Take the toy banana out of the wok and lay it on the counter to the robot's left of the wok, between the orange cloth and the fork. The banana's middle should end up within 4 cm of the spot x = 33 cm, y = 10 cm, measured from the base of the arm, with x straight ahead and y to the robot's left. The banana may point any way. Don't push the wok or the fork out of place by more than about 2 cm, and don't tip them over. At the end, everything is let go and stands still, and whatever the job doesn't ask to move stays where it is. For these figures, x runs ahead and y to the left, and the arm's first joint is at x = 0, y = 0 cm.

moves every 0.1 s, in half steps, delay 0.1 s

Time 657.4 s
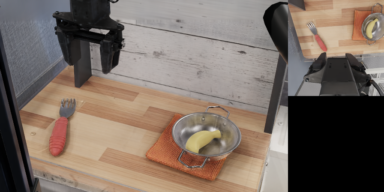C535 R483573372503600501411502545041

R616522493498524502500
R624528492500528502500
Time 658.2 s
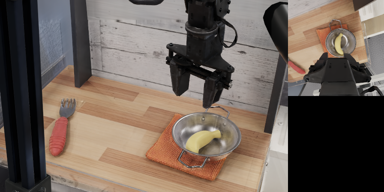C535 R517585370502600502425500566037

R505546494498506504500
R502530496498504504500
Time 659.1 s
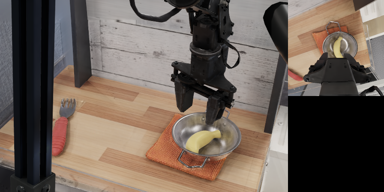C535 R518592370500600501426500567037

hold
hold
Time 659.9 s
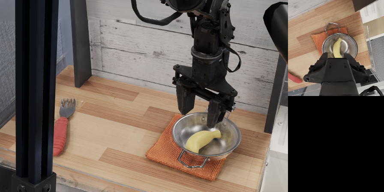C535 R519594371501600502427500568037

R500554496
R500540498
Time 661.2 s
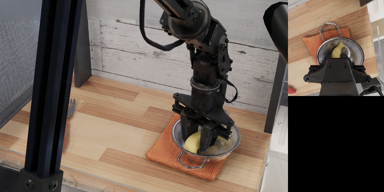C535 R518604370499600499427500568019

R486436517
R473434527
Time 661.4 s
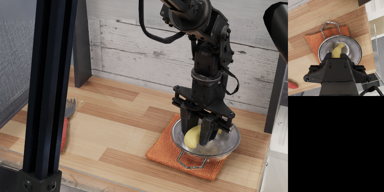C535 R518600370498600498428500569019

R482456520
R488476517504496496490
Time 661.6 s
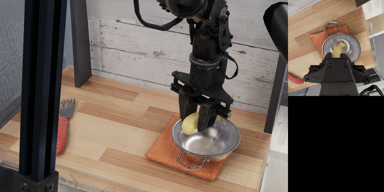C535 R517595371498600499429500570019

R497488508
R497490506
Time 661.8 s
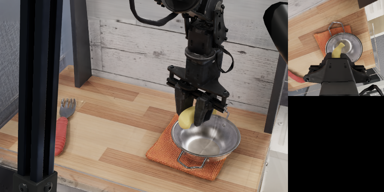C535 R516594372499600499428499570019

R499488506
R499488506
R497492506
R498494504
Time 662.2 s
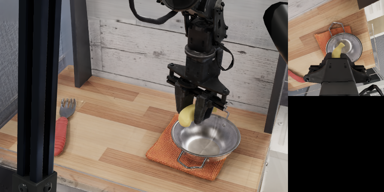C535 R516594372499600500428499570019

hold
hold
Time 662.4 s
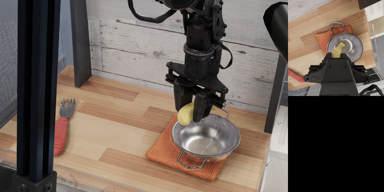C535 R516593373499600500428499569019

hold
hold
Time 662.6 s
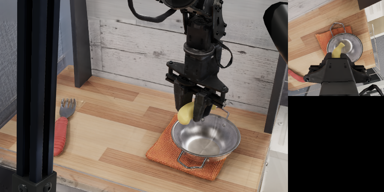C535 R516593373499600500428499569019

R477500511
R457498523
R427498538
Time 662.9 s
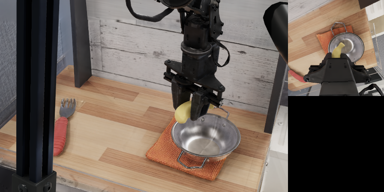C535 R514593374499600500429499571019

R412498546
R404502549500492500490
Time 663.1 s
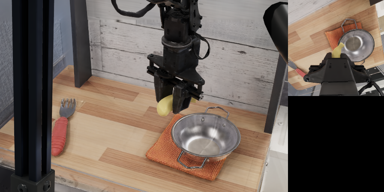C535 R507592378499600500430499571019

R402508551500492500490
R408524546
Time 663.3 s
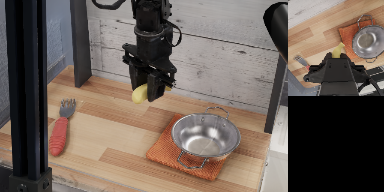C535 R498591383500600502429498571019

R415538539496494502490
R439552527
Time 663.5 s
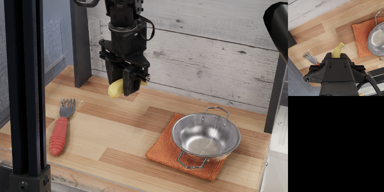C535 R489593388500600502429499570019

R458562519
R479560508
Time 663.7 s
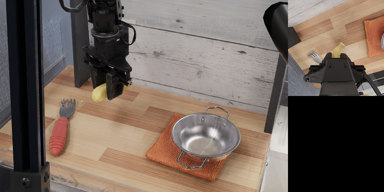C535 R484597390500600500428500569019

R494554503
R498540500
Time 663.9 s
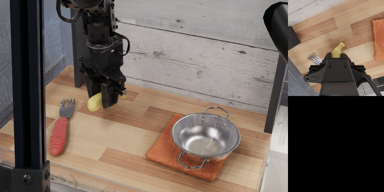C535 R483601391500600500427500568019

R498532496
R498520498
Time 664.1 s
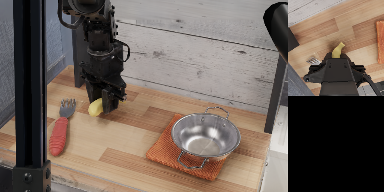C535 R483605392501600501427500568019

R498512498
R498510498
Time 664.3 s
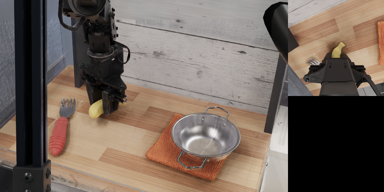C535 R483605392501600501427500568019

R498510496
R498510496
R498510498
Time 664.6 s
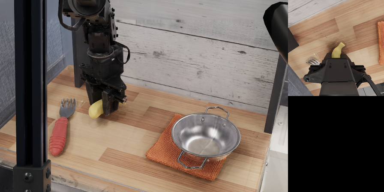C535 R483605392501600501427500568019

R498508496
R498506496
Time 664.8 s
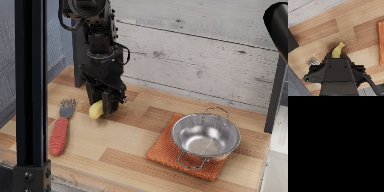C535 R483606392501600501427500568019

hold
R500502500500500500514
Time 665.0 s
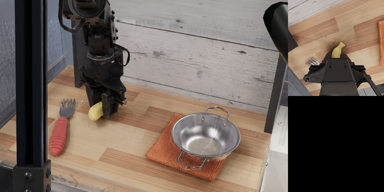C535 R483606392501600501427500568019

R500498500500500500513
R500492498500500500509
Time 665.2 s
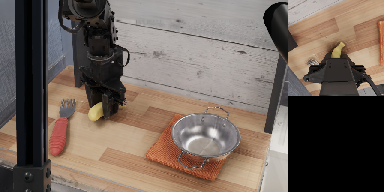C535 R483606392501600501427500568025

R500484500
R500458498500500500521
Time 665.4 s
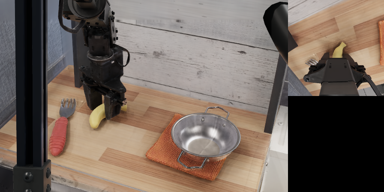C535 R483606392501600501427500568030

R500432496500500500521
R500410496502500500511
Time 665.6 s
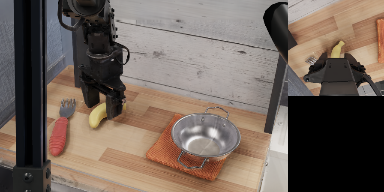C535 R482604390500600499427501569045

R501404494
R502434500506500499500
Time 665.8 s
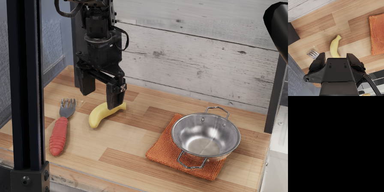C535 R482596389499600497427502569050

R504468504506500499500
R502488502
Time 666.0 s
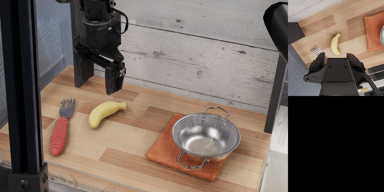C535 R482591389499600499427500569050

R502490502
R504490502
R504490502
R502492502
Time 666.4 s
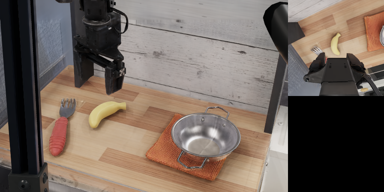C535 R482591389499600499427500569050

R502496502
hold
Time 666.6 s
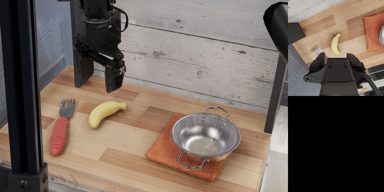C535 R482590389499600499427500569050

hold
hold
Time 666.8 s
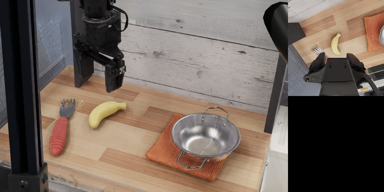C535 R482590389499600500427500569050

hold
hold
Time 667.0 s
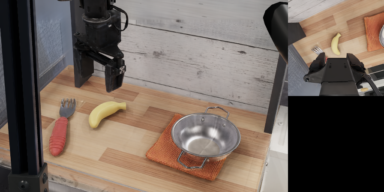C535 R482590389499600500427500569050

hold
hold
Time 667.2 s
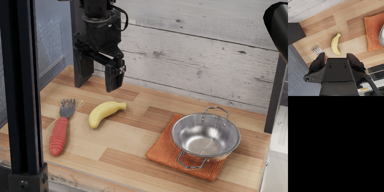C535 R482590389499600500427500569050

hold
hold
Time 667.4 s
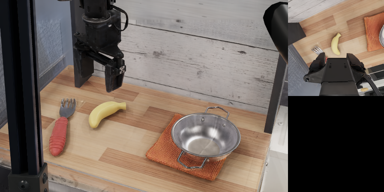C535 R482590389499600500427500569050

hold
hold
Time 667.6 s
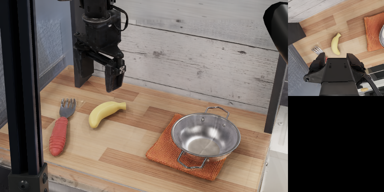C535 R482590389499600500427500569050

hold
hold
